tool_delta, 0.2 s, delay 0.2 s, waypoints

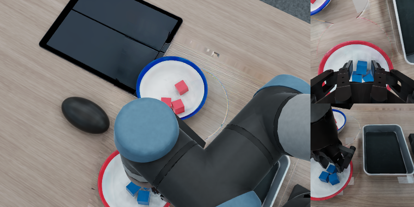R -11 732 149, 0 100 0, 69 -1 -72, 37. Camera 765, 0 93 38, 100 0 0

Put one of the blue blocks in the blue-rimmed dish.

R501500495500500500463
